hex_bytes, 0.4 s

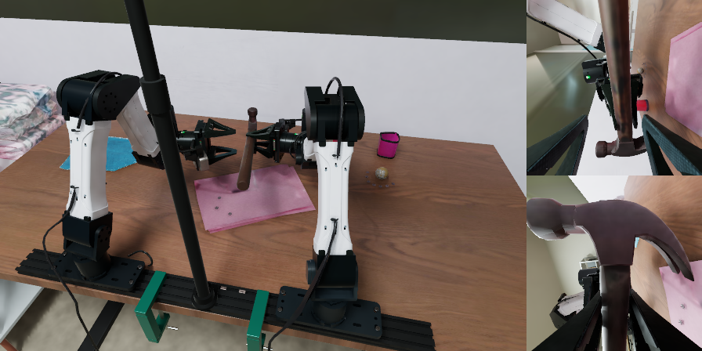R -33 505 791, -96 5 29, 2 99 -11, 28. L -88 490 749, 100 0 -3, 0 100 0, 60. Camera 655, 0 63 78, 100 0 0

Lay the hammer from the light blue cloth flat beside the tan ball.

84781E5A55ABA0E772FFF5F17833FD8023FF806571
